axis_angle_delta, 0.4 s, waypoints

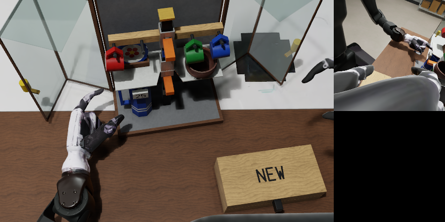R 412 -182 302, -33 84 -43, 88 44 19, 57, tips -25 82 166, -28 157 171, -36 102 114, -47 103 106, -63 105 95. L 507 177 94, 56 -80 22, 82 58 1, 67, tips 14 93 156, 12 177 152, 27 113 100, 43 111 100, 65 111 101. Camera 97 54 858, 46 0 -89, 1 -100 0

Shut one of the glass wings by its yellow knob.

right position: 0.0 -0.3 0.1; rotation: 0.29 -0.44 -0.85 0.2; gripper: 6.0; thumb: 0.0 0.0 0.0; index: 0.0 0.0 0.0
left position: -4.0 7.8 0.4; rotation: -0.06 -0.71 -0.70 7.5; gripper: 6.5; thumb: 0.0 0.1 0.0; index: 0.0 0.0 0.0; middle: 0.0 0.0 0.0
